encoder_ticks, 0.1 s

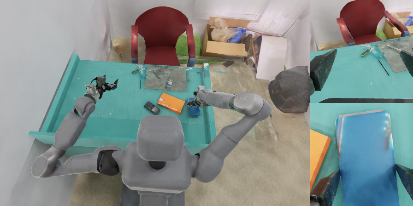R joints 79 59 -139 106 153 -22 16, 514 -260 35, 31 3 -95, 12 -99 0, 80. L joints 79 -16 -63 -125 -85 34 -10, 537 329 295, 92 -25 -28, -27 -96 -2, 88. Camera -179 17 1212, 51 2 -86, 7 -100 2
2944,2720,470,3259,3792,1798,2227,80,2947,1868,1326,628,1082,2438,1933,88

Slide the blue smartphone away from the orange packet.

2912,2704,479,3257,3796,1823,2248,64,2947,1868,1326,628,1082,2438,1933,88
